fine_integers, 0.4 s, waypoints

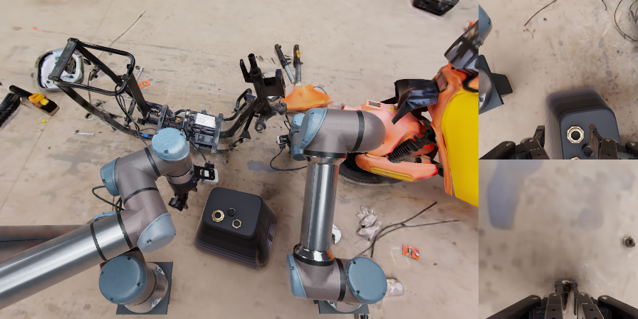R 658 -268 15, 9 -6 -99, 99 6 9, 14. L 240 176 409, 0 0 -100, 92 -40 0, 57. Camera -91 31 1201, 51 -2 -86, 0 -100 2
65819,-26819,1542,20759,22092,244,1382,24036,17616,40911,26274,17222,-50,5707

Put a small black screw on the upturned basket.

65086,-26020,5205,20734,22064,168,0,23328,30252,52808,26269,17222,-34,5754
